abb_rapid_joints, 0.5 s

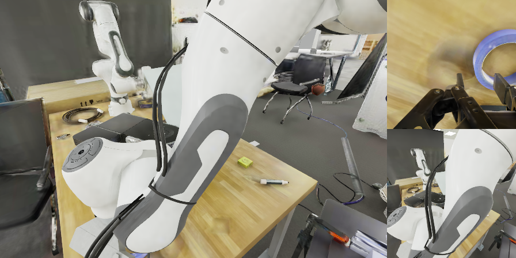R joints 22 36 9 -112 -27 139 125, 518 280 73, 3 -21 -98, 96 27 -3, 43. Camera 216 411 584, 59 -64 -49, -74 -67 -1
MoveAbsJ [22.4,35.7,9.3,-111.9,-26.5,139.0,124.7], vmax, fine, tool0;
g_MoveTo 43.5;

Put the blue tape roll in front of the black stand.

MoveAbsJ [26.0,41.7,5.5,-108.2,-30.0,140.8,129.3], vmax, fine, tool0;
g_MoveTo 44.0;
